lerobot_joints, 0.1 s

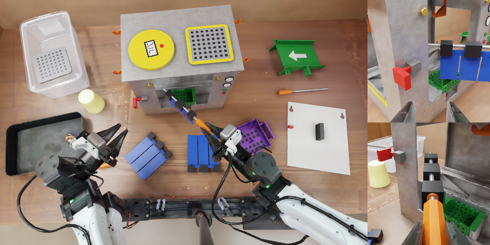R joints 43 57 4 49 -2 -1, 230 -34 185, 72 69 -7, 70 -72 1, 16. L joints 33 32 9 6 74 18, 224 210 205, 76 -64 -7, -65 -76 -1, 24. Camera 64 30 783, 30 0 -96, -2 -100 -1
{"right_j1.pos": 42.6, "right_j2.pos": 56.7, "right_j3.pos": 4.4, "right_j4.pos": 48.9, "right_j5.pos": -2.1, "right_j6.pos": -0.9, "right_grip.pos": 17, "left_j1.pos": 32.9, "left_j2.pos": 32.1, "left_j3.pos": 9.1, "left_j4.pos": 6.1, "left_j5.pos": 74.3, "left_j6.pos": 17.6, "left_grip.pos": 25}

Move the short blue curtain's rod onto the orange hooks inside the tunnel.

{"right_j1.pos": 46.3, "right_j2.pos": 61.7, "right_j3.pos": 6.8, "right_j4.pos": 53.3, "right_j5.pos": 6.1, "right_j6.pos": 0.4, "right_grip.pos": 0, "left_j1.pos": 32.9, "left_j2.pos": 32.1, "left_j3.pos": 9.1, "left_j4.pos": 6.1, "left_j5.pos": 74.3, "left_j6.pos": 17.6, "left_grip.pos": 26}
